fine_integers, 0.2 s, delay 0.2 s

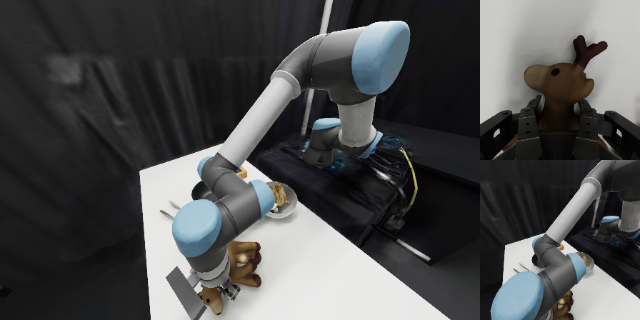R 700 201 34, 0 0 -100, 33 -94 0, 40. Camera 698 354 524, -40 -72 -56, -85 52 -6
69991,20135,3417,30967,5275,-6,3957

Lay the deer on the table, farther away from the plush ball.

70015,20114,6348,30969,5257,17,28
